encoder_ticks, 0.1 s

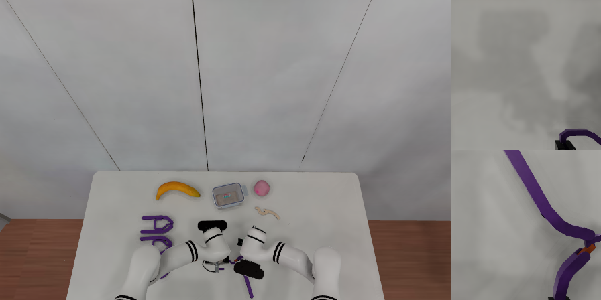R joints 61 98 -145 -71 -124 -68 80, 382 -126 61, 21 -2 -98, 26 96 4, 12. L joints -83 -116 145 46 104 70 -245, 317 -6 63, 1 -1 -100, 0 -100 1, 5. Camera 67 -22 1351, 50 -1 -87, -1 -100 1
2740,3161,397,1240,634,1280,2958,12,1106,732,3699,2576,3227,2842,-739,5

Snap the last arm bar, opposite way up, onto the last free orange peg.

2743,3157,395,1252,628,1271,2954,0,1107,731,3699,2571,3224,2853,-734,0
